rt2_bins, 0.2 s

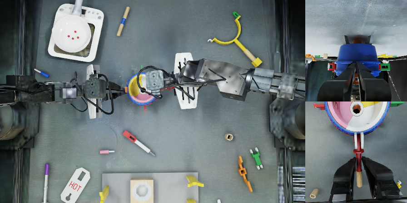R 98 -72 62, -2 21 -98, 100 7 0, 12. L 82 93 65, 6 -86 -50, 100 7 -1, 0. Camera 0 7 849, 7 0 -100, 0 -100 0

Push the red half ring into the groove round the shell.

0 128 129 128 128 128 128 158 127 141 136 127 128 128 255
